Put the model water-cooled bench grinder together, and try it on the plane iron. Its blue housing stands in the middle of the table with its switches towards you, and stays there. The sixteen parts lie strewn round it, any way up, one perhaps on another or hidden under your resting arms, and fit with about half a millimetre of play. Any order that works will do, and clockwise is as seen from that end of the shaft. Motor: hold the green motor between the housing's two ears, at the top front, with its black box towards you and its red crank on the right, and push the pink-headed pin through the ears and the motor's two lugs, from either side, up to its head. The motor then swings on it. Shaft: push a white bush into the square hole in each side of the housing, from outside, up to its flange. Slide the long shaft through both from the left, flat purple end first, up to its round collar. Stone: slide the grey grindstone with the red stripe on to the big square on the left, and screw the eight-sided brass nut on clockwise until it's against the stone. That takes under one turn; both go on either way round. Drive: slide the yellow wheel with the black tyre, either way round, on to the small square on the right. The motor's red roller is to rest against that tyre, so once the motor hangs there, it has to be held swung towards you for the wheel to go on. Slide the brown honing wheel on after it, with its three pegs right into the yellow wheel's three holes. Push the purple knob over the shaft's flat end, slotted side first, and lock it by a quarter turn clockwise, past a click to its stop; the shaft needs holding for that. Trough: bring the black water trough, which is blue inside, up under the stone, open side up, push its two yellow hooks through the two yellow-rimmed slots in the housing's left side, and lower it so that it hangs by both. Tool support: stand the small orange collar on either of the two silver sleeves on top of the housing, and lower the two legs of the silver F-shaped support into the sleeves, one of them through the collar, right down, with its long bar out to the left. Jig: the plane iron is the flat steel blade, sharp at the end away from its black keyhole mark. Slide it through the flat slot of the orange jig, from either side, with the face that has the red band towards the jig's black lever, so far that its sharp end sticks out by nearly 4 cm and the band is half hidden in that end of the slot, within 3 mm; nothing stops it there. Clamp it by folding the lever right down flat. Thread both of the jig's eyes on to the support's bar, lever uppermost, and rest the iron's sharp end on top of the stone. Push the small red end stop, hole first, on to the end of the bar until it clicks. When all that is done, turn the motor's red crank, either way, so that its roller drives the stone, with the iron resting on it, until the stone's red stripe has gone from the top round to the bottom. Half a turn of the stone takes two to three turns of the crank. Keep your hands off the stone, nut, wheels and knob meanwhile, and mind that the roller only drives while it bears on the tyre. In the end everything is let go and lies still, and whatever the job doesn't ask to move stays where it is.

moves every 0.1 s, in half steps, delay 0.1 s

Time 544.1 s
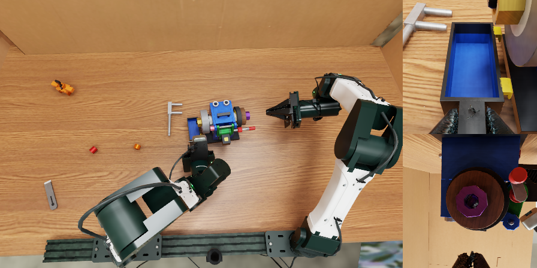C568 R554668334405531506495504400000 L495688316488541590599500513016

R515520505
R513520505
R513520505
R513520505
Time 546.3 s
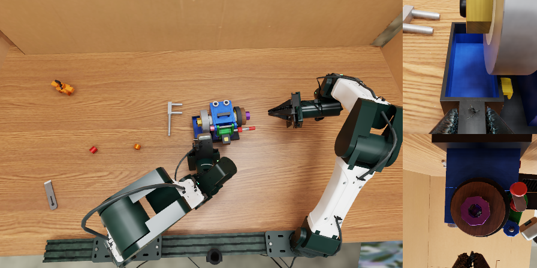C568 R556671335405532506495505400000 L499687317489541590599498513016

L496506499
L498504499
hold
hold
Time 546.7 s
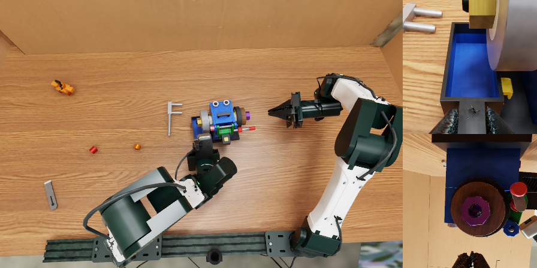C568 R556671335405532506495505400000 L499688317488542590599500513016

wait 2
L506500500
L511500499
L516498501
L516498501
L516498501502500501490
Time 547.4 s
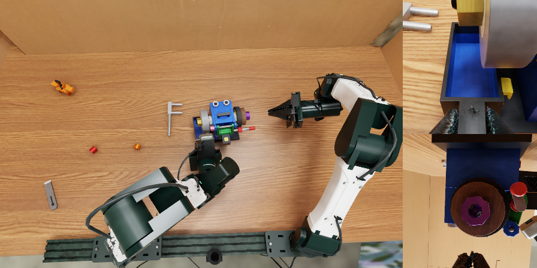C568 R556671335405532506495505400000 L501688317488542590599500513016

L516500501
L510500501
hold
hold
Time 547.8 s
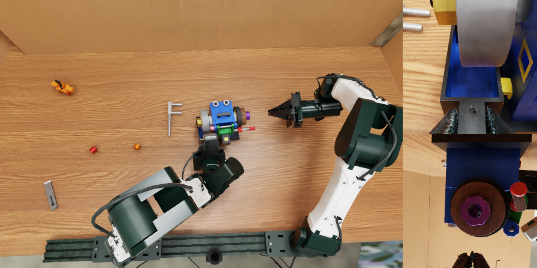C568 R556671335405532506495505400000 L503688317488541590599501513016

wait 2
L500496500
L501494503501500503490
L501488503
L501482503
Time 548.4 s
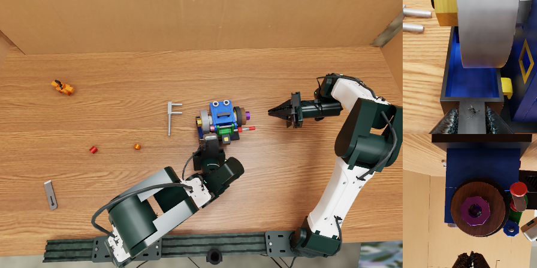C568 R556671335405532506495505400000 L503688317487541590599501513016

L502478501
L504470501
L506466502
L505462504504500493490
